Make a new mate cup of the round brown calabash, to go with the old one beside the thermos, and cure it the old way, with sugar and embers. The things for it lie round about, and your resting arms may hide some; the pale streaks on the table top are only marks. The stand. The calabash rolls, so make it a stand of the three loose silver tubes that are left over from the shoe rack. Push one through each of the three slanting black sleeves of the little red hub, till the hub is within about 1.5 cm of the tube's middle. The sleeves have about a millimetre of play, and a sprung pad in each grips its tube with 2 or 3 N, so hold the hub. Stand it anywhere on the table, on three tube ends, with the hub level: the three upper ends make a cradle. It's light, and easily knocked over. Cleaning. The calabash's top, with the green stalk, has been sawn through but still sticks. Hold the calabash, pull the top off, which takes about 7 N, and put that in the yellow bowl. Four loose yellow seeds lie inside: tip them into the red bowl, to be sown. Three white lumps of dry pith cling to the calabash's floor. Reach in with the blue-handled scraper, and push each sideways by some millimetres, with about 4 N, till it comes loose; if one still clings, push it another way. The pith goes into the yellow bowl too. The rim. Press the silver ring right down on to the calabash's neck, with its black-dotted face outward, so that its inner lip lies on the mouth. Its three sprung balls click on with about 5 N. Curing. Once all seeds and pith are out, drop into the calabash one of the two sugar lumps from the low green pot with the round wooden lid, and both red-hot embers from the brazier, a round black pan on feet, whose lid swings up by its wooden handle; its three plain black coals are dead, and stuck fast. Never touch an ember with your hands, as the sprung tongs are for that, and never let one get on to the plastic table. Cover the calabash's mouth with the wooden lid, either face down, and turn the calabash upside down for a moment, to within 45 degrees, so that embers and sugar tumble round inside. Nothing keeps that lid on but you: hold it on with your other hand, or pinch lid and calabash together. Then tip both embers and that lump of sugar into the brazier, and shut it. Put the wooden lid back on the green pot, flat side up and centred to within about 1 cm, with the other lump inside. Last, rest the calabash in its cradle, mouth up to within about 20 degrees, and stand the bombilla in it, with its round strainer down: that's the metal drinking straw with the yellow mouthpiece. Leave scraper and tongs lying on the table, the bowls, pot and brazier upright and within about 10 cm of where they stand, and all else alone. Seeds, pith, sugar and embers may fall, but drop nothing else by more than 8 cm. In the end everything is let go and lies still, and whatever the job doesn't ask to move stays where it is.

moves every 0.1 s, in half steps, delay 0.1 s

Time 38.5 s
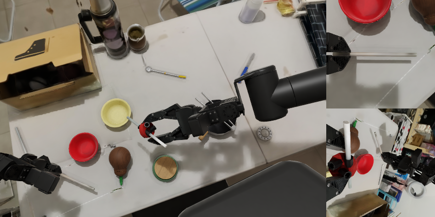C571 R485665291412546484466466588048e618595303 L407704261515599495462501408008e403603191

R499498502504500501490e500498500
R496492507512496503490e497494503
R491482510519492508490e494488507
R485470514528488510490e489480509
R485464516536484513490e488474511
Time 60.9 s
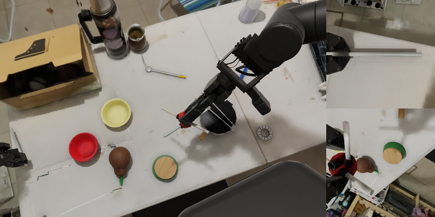C571 R514658297441570460466434434048e607555305 L372707272501600498585500552008e404591227

L503496505
L499498504
L499498504
L499496502
L499496502
L499498504
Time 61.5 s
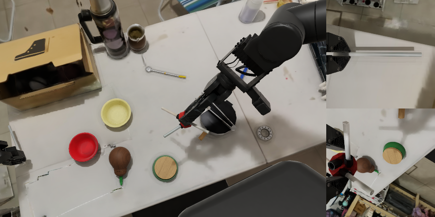C571 R514658297441570460466434434048e607555305 L372705273501600499586500552008e404589226

L499498504
L499498504
L499498504
L499498504
L499498504
L499498504
L499498504
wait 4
R486498504492510500490 L530492503507514498494
R471498508484518497490 L559484505514528496494
R477502506488512497490 L548486506512520495494
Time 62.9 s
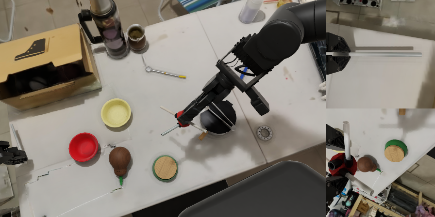C571 R511657298438568460461430440048e605556306 L377704273502600503590497543008e402587221

R477504506488512497490 L552486509514520496494
R471500508482518497490 L562484508516528496494
R480502505488512499490 L551486504512520495494
R480504505488514499490 L552484509512522495494
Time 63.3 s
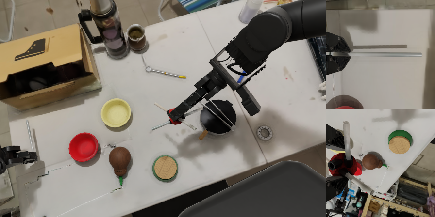C571 R506657299436566460455426450048e601557307 L388702274506599511595491529008e400585211

R469502508482520497490 L560482507516528494494
R477502506488512499490 L549488504512520495494
R478502504488512499490 L548488506512520495494
R469500508482518497490 L562482508516528494494
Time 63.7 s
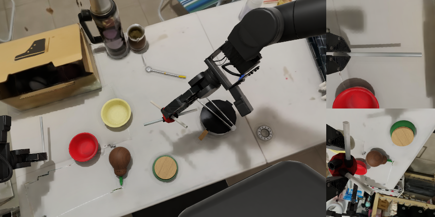C571 R501657301432562462449422464048e599559309 L397699276511598518599487511008e399584204

R478502504488512497490 L549486504512520495494
R480504505488512497490 L551486504512520495494
R471502506482518497490 L563484506514528496494
R478504504486514498490 L549488502509520496494
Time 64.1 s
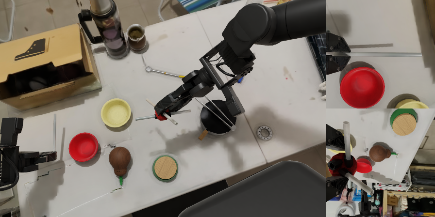C571 R496656302429560463445420476048e596560310 L407697276517596524599484494008e399584198

R478502504486514498490 L549488504512522495494
R471500508482518497490 L562484503516530494494
R478502504488512499490 L550488500510520495494
R478504504488512499490 L551488502510520495494
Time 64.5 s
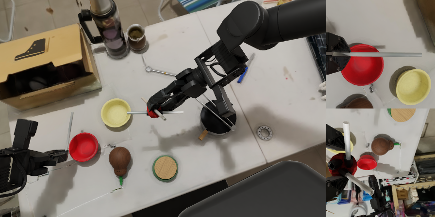C571 R491656304426557465442419492048e594562311 L417694277524593528595483476008e400585194

R469502508484518497490 L561484505516528496494
R478502504488512499490 L550488500512520495494
R479502502488512499490 L551488498510520495494
R471500508482520497490 L562486501514528496494
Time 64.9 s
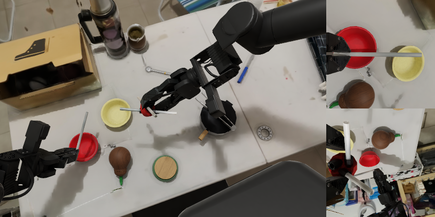C571 R486656305423555467441420505048e592564311 L427691278531590532590483459008e400586191

R478502504488512499490 L551490498510520495494
R477502502488512499490 L551492496510520495494
R471502506482518497490 L558488500514526496494
R477500502486512498490 L553490497510520495494
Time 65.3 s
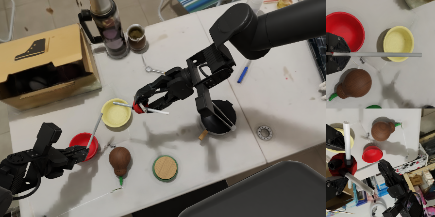C571 R480655307420553471441422521048e590566312 L438688279539586533581486443007e401586189

R484502499490508497490 L543492496507516496494
R482502503490510497490 L540492497507518496494
R483502501490510499490 L540492499507516496494
R486502498492508500490 L532496499505512497494
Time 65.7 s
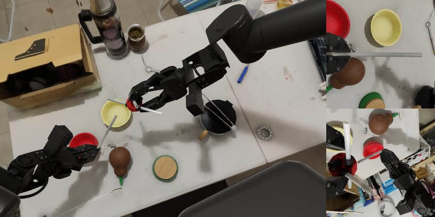C571 R476655308418551474442425533048e588567312 L446686279546582533571488431008e401586189

R488502497494506498490 L528496496503510497494
R493502496 L521494500503506497494
R497502495 L515494504
R499502496 L513492506
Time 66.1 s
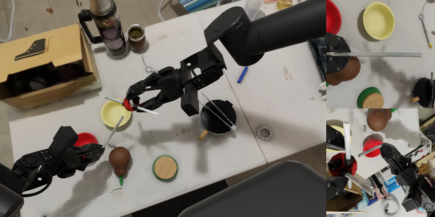C571 R474655309418551475443426536048e588567313 L450685279549581533568488428008e400586190

R499502496 L512490508
L512490510
L508492509
L505494504
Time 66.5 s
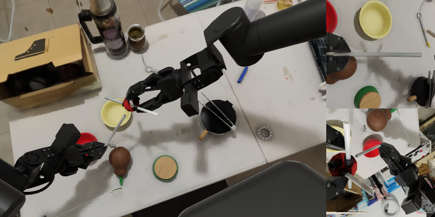C571 R474656308418551475443426536048e588567313 L452684281549581533568488428008e400586191

L503496503
L504498501
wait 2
L507494506502502501494
L509490511
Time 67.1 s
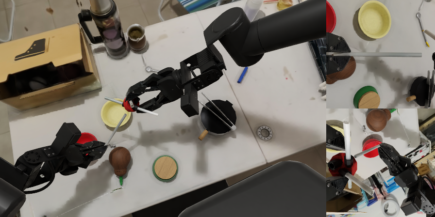C571 R474656308418551475443426536048e588567313 L452683281549581533568488427008e400586192

L511488512502504501494
L511490512
L507494506
L503496503
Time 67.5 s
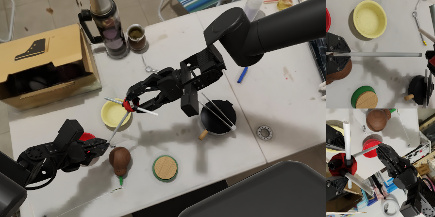C571 R474656308418551475443426536048e588567313 L454682283549581533567489426008e400585194

hold
hold
L504496501
L503496503
L503496505
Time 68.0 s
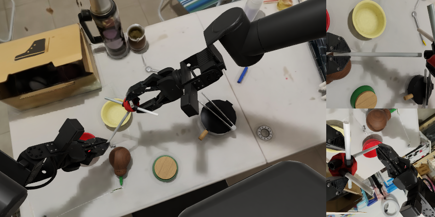C571 R474656308418551475443426536048e588567313 L454681283549581532566489426008e400585194

L505494506
L503496505
L503496503
L503498503
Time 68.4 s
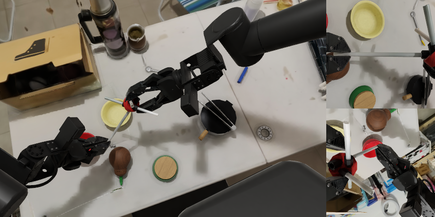C571 R474656308418551475443426536048e588567313 L455681284549581532566489426008e400585195

L503498503
L503498503
L501496502
L501496502
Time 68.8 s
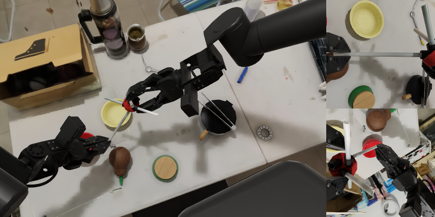C571 R474656308418551475443426536048e588567313 L455681284549581532567489426008e400585195

L501496502
L505494504
L510492509
L508492509
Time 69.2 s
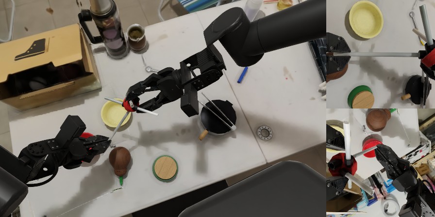C571 R474655308418551475443426536048e588567313 L456680285549581532567489426008e400585196

L503496503
hold
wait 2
L511488512
L522476523
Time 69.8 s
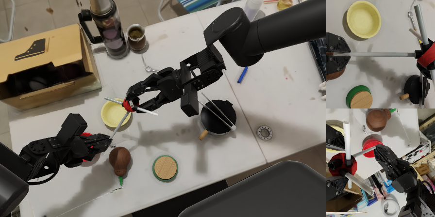C571 R474655308418551475443426536048e588567313 L457679286549581532567489426008e399584197

L528468531
L526470531
L526470531
L526470531
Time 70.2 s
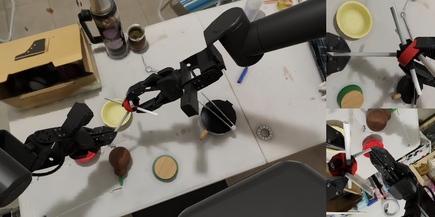C571 R474656308418551475443426536048e588567313 L462673291549581532567489426008e399582203

L528470531
L526470531
L526470531
L526470531
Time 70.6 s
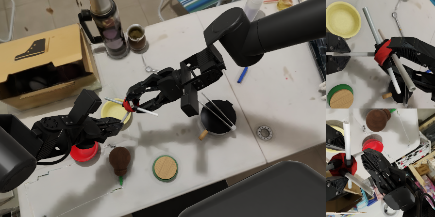C571 R474656308418551475443426536048e588567313 L468668297549581532567489426008e400579210

L515482519
L504492507
hold
hold
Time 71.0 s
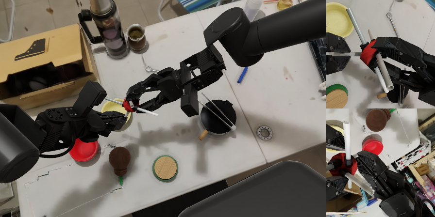C571 R474655308418551475443426536048e588567313 L470665300549581533566489426008e400578214

L499500502500500500524
L499500502500500500524
L499500502500500500519
L499500502500500500507
hold
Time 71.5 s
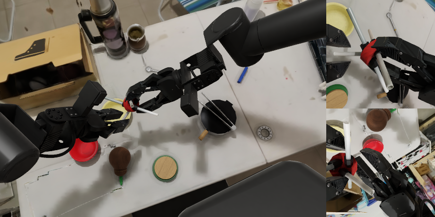C571 R474656308418551475443426536048e588567313 L470665300549581533566490426029e400578213

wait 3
L479498479501502502500
L456498458501506502500
L459500461
R512514508492512491490 L475506470503512505540
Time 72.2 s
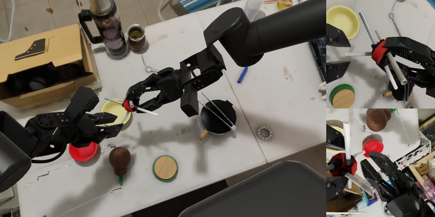C571 R474656308418551475443426536048e588567313 L465664296549581532564491424029e399578208

R525528516486524485490 L481508472505522510540
R532534518485528481490 L490514476505528510540
R533534516485528481490 L499516483507532512540
R531532515487528482490 L503520484507534512539
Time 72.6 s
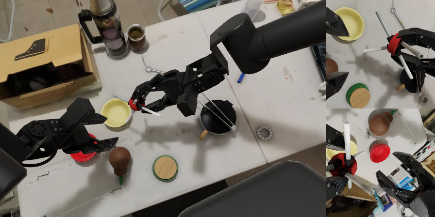C571 R478661311420558483443437553048e590566312 L461666291548583527551498414074e399579203

R531534515487528482490 L505520483507534512528
R529532515485528481490 L504520485507534512514
R531534515485528481490 L505520483507534512500
R531532515485526481490 L503520484506534514500
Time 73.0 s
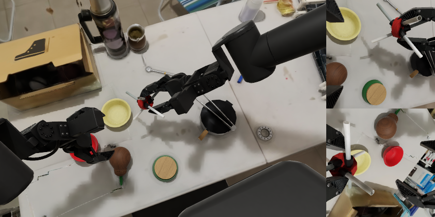C571 R485669314427567492448452571048e591564312 L461669289546587520527508404108e399579205

R531534515485526481490 L501522484506532514500
R530532517487528482490 L502520486507532512500
R529532515487528482490 L501520484507534512500
R525530514487526482490 L500520485507534512500
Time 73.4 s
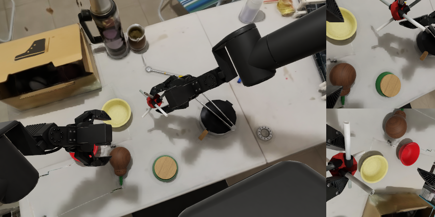C571 R492676318436577499459467585048e591563311 L462673286541590515502515401109e399579207

R525530516486526483490 L500520485506534514500
R525532516484526483490 L500520485506534514500
R528534519485528481490 L502518486507534512500
R526534518487528482490 L500518485507532512500
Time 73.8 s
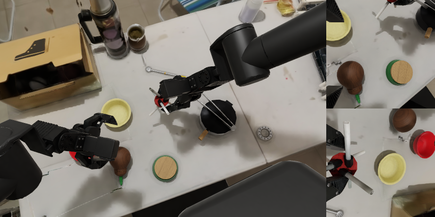C571 R498683321447585501474482595048e588564312 L462677283534593510475519405109e400579211

R524534517487528482490 L500520485506534514500
R524536517487526482490 L500520485506534514500
R522536517486524483490 L500518485507534512500
R519538514489518486490 L500518485507534512500
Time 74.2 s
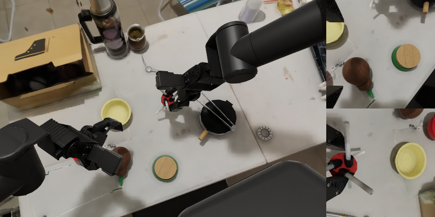C571 R503690325459591501492495600048e584566313 L462681281527596508451521415109e400578214

R514542510493514490490 L500518487506534514500
R507540504495508494490 L500518485506534514500
R502536501 L502518486506534514500
R500528500 L503518484507534512500
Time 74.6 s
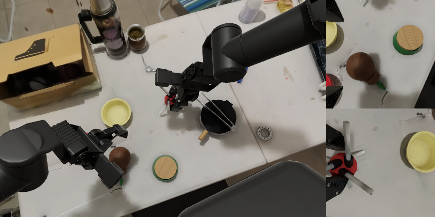C571 R506699326465594500501500600048e580570313 L461685279517598508427518434109e401576219

R500522500 L503518484507534512500
R502512501 L503518482507534512500
R502506501 L505518483507534512500
L505518483507534512500
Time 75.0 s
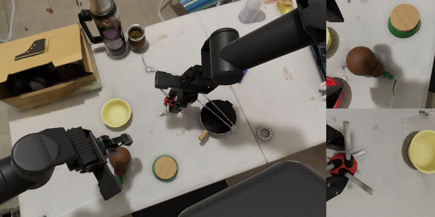C571 R506701326465594500501501600048e579573314 L460688276510599510412513455109e402575223

L505518483505536512500
L505516483505532512500
L504514487505528512500
L504512487504522507500
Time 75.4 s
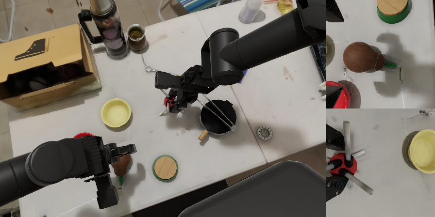C571 R506702326465594500501501600048e579573314 L461691275504599513404507474109e404575227

L504514487502522507500
L504514485502524509500
L504514485504522509500
L504510487501512504500
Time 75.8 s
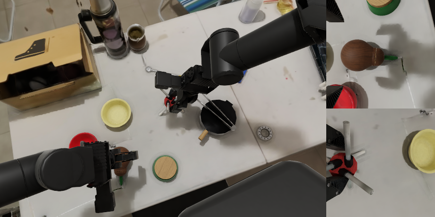C571 R506702326465594500501500600048e579573314 L460693273499598517400500493109e405574231

L505504489
L504502495
L502502494
L502502494
L502502494
L503500497
L503500497
L503500497
L501500496
L501500496
